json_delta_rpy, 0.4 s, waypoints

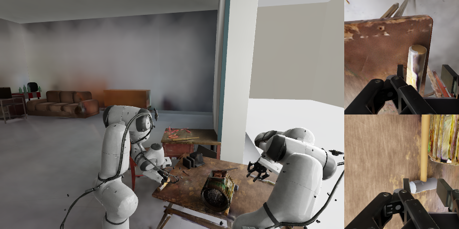R 688 -234 172, -7 48 -88, -1 88 48, 45. L 498 354 99, 34 14 -93, 3 99 16, 58. Camera -499 -203 840, 89 41 -22, 42 -91 0

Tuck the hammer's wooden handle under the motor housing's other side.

{"right": {"rotation": {"roll": 0.1, "pitch": -0.1, "yaw": 0.1}}, "left": {"position": {"x": 13.1, "y": 12.9, "z": -45.6}, "rotation": {"roll": 0.0, "pitch": -0.5, "yaw": -1.5}}}
